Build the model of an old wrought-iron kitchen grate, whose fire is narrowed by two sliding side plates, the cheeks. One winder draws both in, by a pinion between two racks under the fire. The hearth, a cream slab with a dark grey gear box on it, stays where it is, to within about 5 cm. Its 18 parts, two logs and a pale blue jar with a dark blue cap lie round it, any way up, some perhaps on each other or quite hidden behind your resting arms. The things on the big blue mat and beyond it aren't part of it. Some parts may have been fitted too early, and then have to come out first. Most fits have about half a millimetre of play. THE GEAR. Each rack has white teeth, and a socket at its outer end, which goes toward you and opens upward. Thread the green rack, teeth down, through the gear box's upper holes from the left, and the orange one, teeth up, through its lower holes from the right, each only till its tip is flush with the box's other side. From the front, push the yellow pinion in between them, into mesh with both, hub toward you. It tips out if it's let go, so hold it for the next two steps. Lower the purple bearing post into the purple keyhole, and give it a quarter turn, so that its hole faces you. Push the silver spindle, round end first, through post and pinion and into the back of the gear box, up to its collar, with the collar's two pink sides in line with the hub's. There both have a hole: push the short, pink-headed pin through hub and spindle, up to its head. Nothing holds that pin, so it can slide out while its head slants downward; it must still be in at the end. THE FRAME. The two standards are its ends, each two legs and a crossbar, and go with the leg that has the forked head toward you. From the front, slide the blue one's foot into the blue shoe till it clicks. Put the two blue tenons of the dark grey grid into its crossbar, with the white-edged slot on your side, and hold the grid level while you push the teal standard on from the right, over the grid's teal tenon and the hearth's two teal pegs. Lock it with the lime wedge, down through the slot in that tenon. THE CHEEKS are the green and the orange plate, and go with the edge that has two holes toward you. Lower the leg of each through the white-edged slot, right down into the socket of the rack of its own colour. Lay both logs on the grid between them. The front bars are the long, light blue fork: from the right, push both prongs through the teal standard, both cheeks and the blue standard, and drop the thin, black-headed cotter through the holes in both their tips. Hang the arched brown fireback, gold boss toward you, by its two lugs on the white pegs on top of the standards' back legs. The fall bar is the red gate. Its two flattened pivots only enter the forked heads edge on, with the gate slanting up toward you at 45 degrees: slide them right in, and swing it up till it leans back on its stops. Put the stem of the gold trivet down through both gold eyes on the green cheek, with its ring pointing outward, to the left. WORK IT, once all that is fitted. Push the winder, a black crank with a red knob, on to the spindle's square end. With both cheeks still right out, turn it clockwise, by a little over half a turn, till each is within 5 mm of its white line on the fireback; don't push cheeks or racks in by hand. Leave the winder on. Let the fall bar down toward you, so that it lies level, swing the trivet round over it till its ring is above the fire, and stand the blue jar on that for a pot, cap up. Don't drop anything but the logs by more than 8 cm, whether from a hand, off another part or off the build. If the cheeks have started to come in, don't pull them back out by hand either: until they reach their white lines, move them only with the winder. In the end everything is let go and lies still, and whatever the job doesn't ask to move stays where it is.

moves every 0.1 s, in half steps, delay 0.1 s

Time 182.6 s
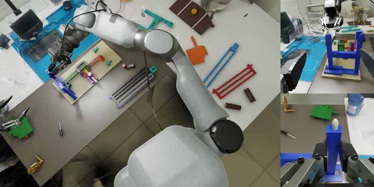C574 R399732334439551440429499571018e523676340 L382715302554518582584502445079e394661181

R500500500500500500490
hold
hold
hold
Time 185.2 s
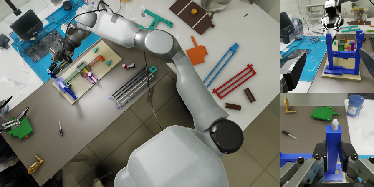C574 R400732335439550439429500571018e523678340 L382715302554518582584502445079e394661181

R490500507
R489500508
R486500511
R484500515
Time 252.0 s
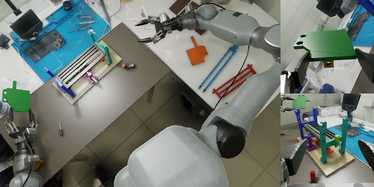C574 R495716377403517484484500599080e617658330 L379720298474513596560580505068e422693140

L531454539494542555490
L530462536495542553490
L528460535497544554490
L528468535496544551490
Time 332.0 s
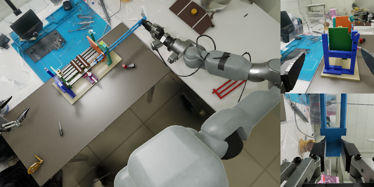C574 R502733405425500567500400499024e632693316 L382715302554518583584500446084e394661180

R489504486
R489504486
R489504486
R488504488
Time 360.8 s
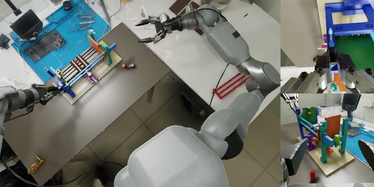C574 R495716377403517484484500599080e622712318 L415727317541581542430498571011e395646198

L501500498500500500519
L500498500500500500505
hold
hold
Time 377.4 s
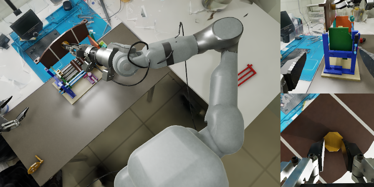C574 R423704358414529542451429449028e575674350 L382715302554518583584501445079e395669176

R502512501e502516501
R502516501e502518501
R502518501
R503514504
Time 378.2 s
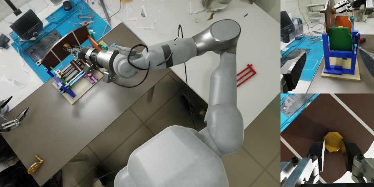C574 R423708358414529542451429449028e575677350 L382715302554518583584501445079e395669176

R503516504
R503518504
R503520504e503520499
R503520504e501522498
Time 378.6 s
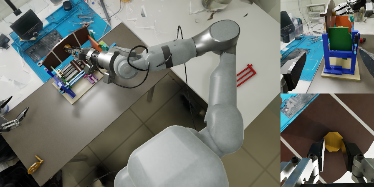C574 R423710358414529542451429449028e575678350 L382715302554518583584501445079e395669176

R503518504
R502514505
R500514504
R501514503
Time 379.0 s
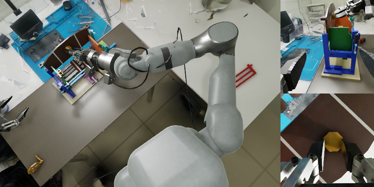C574 R423713358414529542451429449028e575681349 L382715302554518583584501445079e395669176

R502516501
R502518501
R501520503e503520499
R501520503e501522498
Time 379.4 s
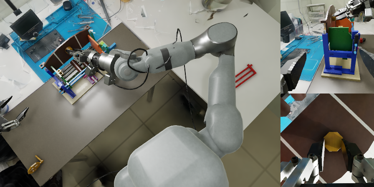C574 R423716358414529542451429449028e574683349 L382715302554518583584501445079e395669176

R501518503
R501514503
R501508503
R502506501
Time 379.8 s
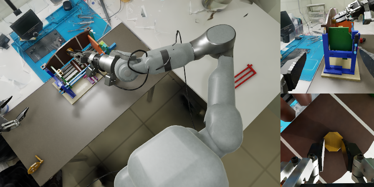C574 R423718358414529542451429449028e575685349 L382715302554518583584501445079e395669176

R502508501
R502510501
R502508501
R501506503e503510499
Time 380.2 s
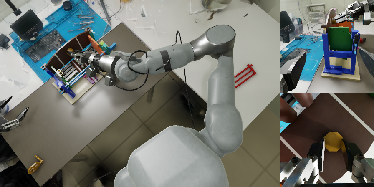C574 R423719358414529542451429449028e575686349 L382715302554518583584501445079e395669176

R501504503e503510499
R501504503
hold
hold
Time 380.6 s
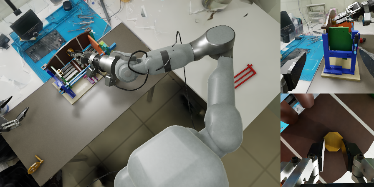C574 R423720358414529542451429449028e575687349 L382715302554518583584501445079e395669176

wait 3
R500502500
R497504501
R497508501
R498510499
R501510498
R501508498
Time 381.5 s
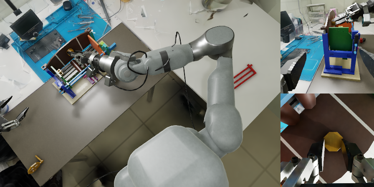C574 R423721358414529543451429449028e574688349 L382715302554518583584501445079e395669176

R500506500
R500506500
R500510500e504516497
R501512498e504518497
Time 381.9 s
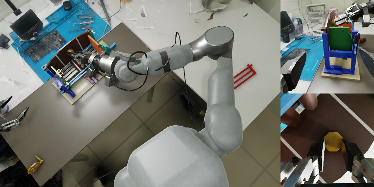C574 R423721358414529543451429449028e574688349 L382715302554518583584501445079e395669176

R503514499
R503518499
R503518499
R503518499
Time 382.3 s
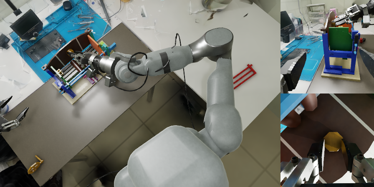C574 R422722358414528543452429449028e574690349 L382715302554518583584501445079e395669176

R503520499
R503522499
R504522500
R504522500
R504522500
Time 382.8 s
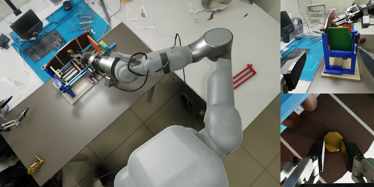C574 R422722358414527543452429448028e574690349 L382715302554518583584501445079e395669176

R504522500
R500500500500500500490
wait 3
R500500500
R500498500
R500496500
R500496500
R503496499
R507494499498500499490
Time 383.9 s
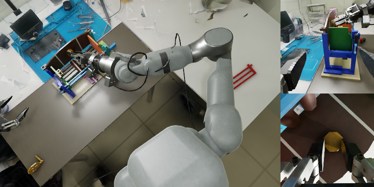C574 R422721358414528543452429449028e574690349 L382715302554518583584501445079e395669176

R510494498496500498490
R507490499496500498490
R503490499
R500490500
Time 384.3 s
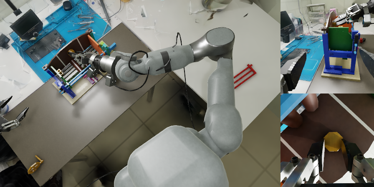C574 R423721358414530542451429450028e575690349 L382715302554518583584501445079e395669176

R502494501
R502496501
R500496500
hold
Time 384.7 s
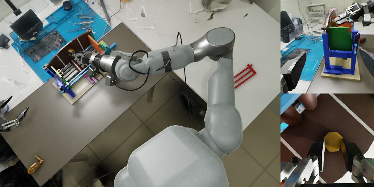C574 R424721358414530542451429450028e576689349 L382715302554518583584501445079e395669176

hold
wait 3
R499502497
R499502497502498501490
R499506497
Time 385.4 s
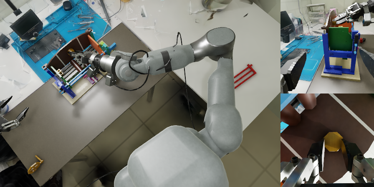C574 R423720358414529542451428450028e576689349 L382715302554518583584501445079e395669176

R500512500
R502514501
R502510501
R501510503
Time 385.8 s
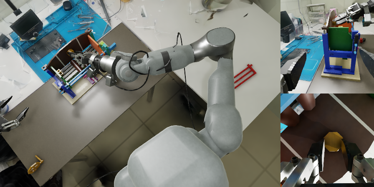C574 R423721358414529541452428449028e576690348 L382715302554518583584501445079e395669176

R501512503
R501514503
R502516501
R501516503
R501518503
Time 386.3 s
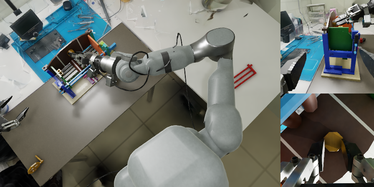C574 R423722358414529541452428449028e576690348 L382715302554518583584501445079e395669176

R501516503
R500514500
R500514500
R500516500e501516498
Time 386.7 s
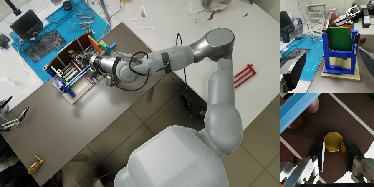C574 R423723358414528541452428449028e576691348 L382715302554518583584501445079e395669176

R500514500e501514498
R503514499
R501510498
R500508500
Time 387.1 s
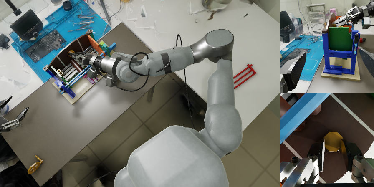C574 R423724358414528541452429449028e576692348 L382715302554518583584501445079e395669176

R500508500
R500508500
R500506500
R500504500
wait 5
R500502500500500500516
R500502500500500500516
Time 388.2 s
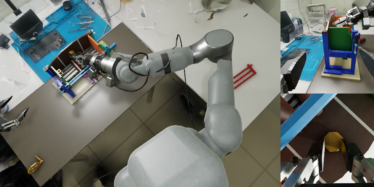C574 R423724358414529541452429449028e576692348 L382715302554518583584501445079e395669176

R500500500500500500514
R500498500500500500505
hold
hold
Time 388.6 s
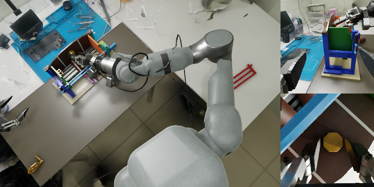C574 R423725358414529541452429449042e576692348 L382715302554518583584501445079e395669176

hold
R508496497
R516492494501500498500
R522490490
R522488486
R521488488
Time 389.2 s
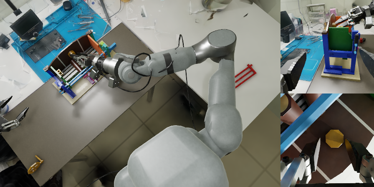C574 R427724357414530542451429449042e578692348 L382715302554518583584501445079e395669176

R511490492
R509490495
R510490493
R512490493
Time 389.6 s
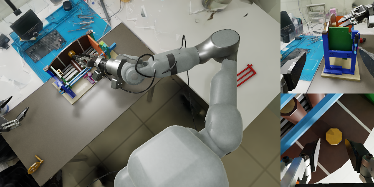C574 R429723355414530541451429449042e581691347 L382715302554518583584501445079e395669176

R513490491
R514490493
R510490493
R504492497e505510498
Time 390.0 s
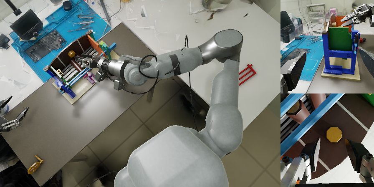C574 R432722354414530541451429449042e583691347 L382715302554518583584501445080e395669176

R501494498e503510499
hold
R500496500
R500496500
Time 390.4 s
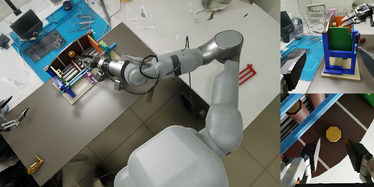C574 R432722354414530541451429449042e584692347 L382715302554518583584501445080e395669176

R500496500
hold
hold
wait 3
R515492500499500497531
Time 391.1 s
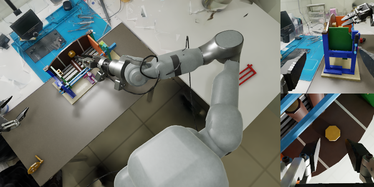C574 R432722354414530541451429449042e584691347 L382715302554518583584501445079e395669176

R531486499495500496531
R545476499494498495522
R553472496492498494507
R567466498492498494500
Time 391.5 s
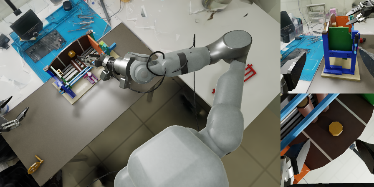C574 R439719354415535539449429452073e592689345 L382715302554518583584501445080e395669176

R575462495493496492500
R585456498491496491500
R590452496491496491500
R605450496489498490500
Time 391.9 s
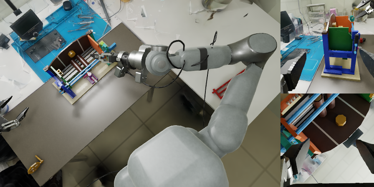C574 R456713353417544534445429456074e608683338 L382715302554518583584501445080e395669176

R618452493486500487500
R626460499487506485500
R628468500487510485500
R630486496483516483500
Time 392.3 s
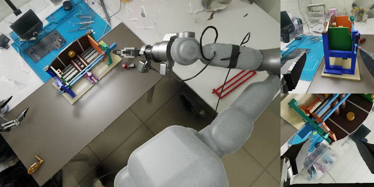C574 R481706351423556529437430466074e627678323 L382715302554518583584501445080e395669176

R631496497483520483500
R628514496484524482500
R626524499482530481500
R622536493482534481500
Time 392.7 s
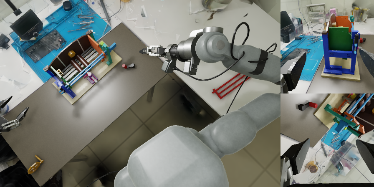C574 R509708350436570532424437487074e640677306 L382715302554518583584501445080e395669176

R623544496483536479500e537480420
R622550489482536478500e533468416
R626556490480536477500
R623556487480534482500
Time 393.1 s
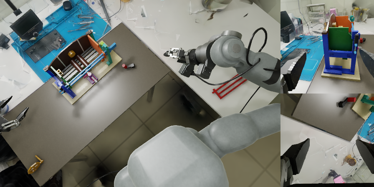C574 R535718349457583536415449517074e647674289 L382715302554518583584501445080e395669176

R623556487479534484500
R625556483477534483500e509438414
R625552483477534483500e501420417
R630550481477532483500
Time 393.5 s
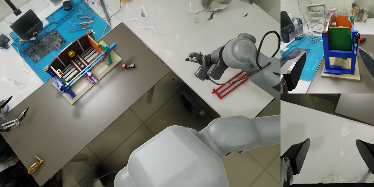C574 R561729346477592531417464544074e650666273 L382715302554518583584501445079e395669176

R626550480477530487500
R627550478476528491500e481424442
R627548478476528491500e474412457
R623544478476528489500
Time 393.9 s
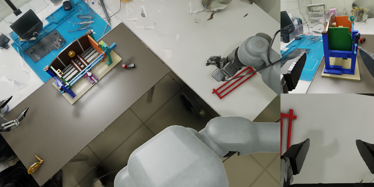C574 R586738343490598520426479564074e648653260 L382715302554518583584501445080e395669176

R607538479479524493500
R591532480483520494500e480452500
R581530483485518495500e480448506
R567524485487514494500
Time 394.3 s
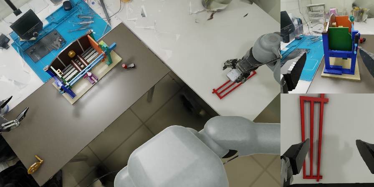C574 R606745339497600508436492576074e645643258 L382715302554518583584501445080e395669176

R551520491491512496500
R536514493493508497500
R530510492494506499500e490480511
R516506494e491480509
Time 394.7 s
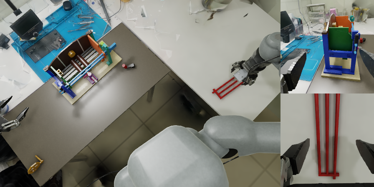C574 R615749337500600502441498581074e643639259 L382715302554518583584501445080e395669176

R511504496
hold
hold
hold
R511518505491502509511
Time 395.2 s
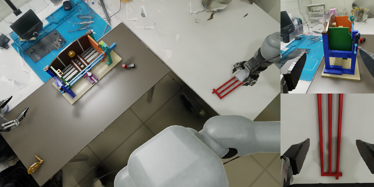C574 R617749337500600501442499582074e642637261 L382715302554518583584501445080e395669176

R521534512484502521511
R534542516482502525507
R539544516482504525500
R529546509488504516500e504520553
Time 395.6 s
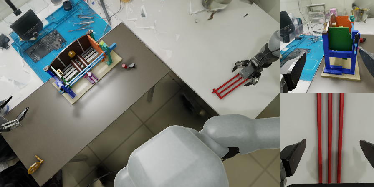C574 R619756339484598490442499581084e644641268 L382715302554518583584501445080e395669176

R520546505495502506500e500514538
R504538495
R496532494
R494522495
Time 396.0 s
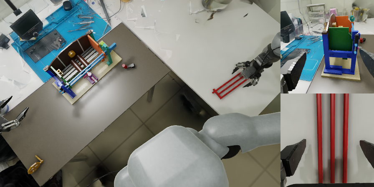C574 R622764339479597487443499582084e644645275 L382715302554518583584501445080e395669176

R491518496
R495510497
R496504498
hold
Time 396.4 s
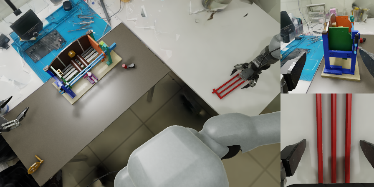C574 R622767339479597486443499582084e645645276 L382715302554518583584501445080e395669176

hold
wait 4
R498500499498500499460
R498500499498500499460
R499498502500500500460
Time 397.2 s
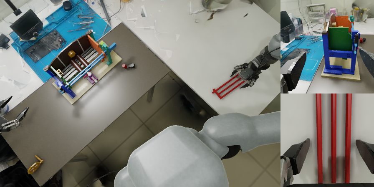C574 R621767339479597486443500582064e645646276 L382715302554518583584501445080e395669176

R502498501500500500460
R502498501500500500460
R502498501500502500460
R502500501500502500460
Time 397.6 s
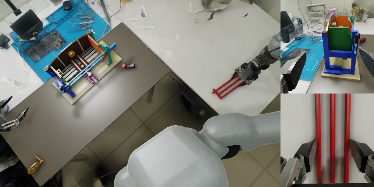C574 R621767339479597486443499582052e645646277 L382715302554518583584501445080e395669176

hold
hold
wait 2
R502478501 L526508501503508508470
R501454503 L549514503507516514470
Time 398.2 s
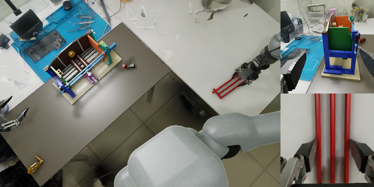C574 R621766339479597486443500582052e645645276 L382715302554518582583502445075e395669177

R469446501498506499490 L580520509509524519479
R435450492494510499490 L596528507511528525495
R404462484489514499490 L617532510515534529500
R391470482489518499490e480466524 L631536512516538532500e493514519
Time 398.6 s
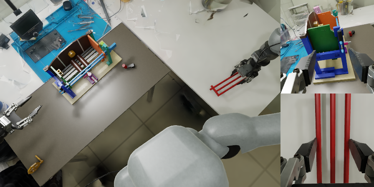C574 R614757338479596484450503587052e643642275 L398721303564523573570520432050e394669179

R382476478487516500490e478464534 L631534512515538529500e493518521
R388480474484518497490 L622522513516536527500
R385486473485516500490 L620526512515536529500
R381488471485514500490e485494546 L623528511515536529500
